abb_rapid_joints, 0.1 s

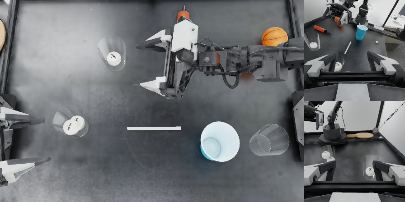R joints -17 7 37 -19 -25 13, 116 34 172, 12 93 -35, 99 -13 1, 81. L joints -73 -37 74 -99 -77 42, -56 229 198, 20 -94 -27, -94 -26 20, 80. Camera -156 -1 809, 28 1 -96, -1 -100 -1
T_ROB_R: MoveAbsJ [-16.7,7.3,37.1,-19.0,-25.1,12.8], vmax, fine, tool0;
T_ROB_R: g_MoveTo 80.8;
T_ROB_L: MoveAbsJ [-72.8,-36.7,74.2,-99.0,-76.7,42.4], vmax, fine, tool0;
T_ROB_L: g_MoveTo 80.1;

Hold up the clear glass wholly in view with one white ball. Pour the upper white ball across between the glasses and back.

T_ROB_R: MoveAbsJ [-18.2,10.9,34.2,-20.6,-26.7,13.8], vmax, fine, tool0;
T_ROB_L: MoveAbsJ [-78.4,-34.9,74.8,-106.2,-81.6,45.6], vmax, fine, tool0;
